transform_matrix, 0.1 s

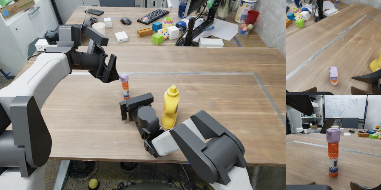R 523 95 38, 92 39 -1, 39 -92 -1, 71. L 554 166 178, 59 -62 -51, -73 -69 0, 70. Camera 12 26 638, 68 3 -73, 2 -100 -1
right matrix: 0.016 0.393 0.919 0.523 -0.003 -0.919 0.393 0.095 1.000 -0.009 -0.013 0.038; gripper: 0.071
left matrix: 0.351 -0.725 0.592 0.554 -0.368 -0.689 -0.625 0.166 0.861 0.002 -0.509 0.178; gripper: 0.070

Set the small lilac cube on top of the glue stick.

right matrix: 0.020 0.389 0.921 0.523 0.001 -0.921 0.389 0.094 1.000 -0.007 -0.019 0.034
left matrix: 0.341 -0.725 0.598 0.540 -0.360 -0.688 -0.630 0.176 0.869 0.000 -0.496 0.192
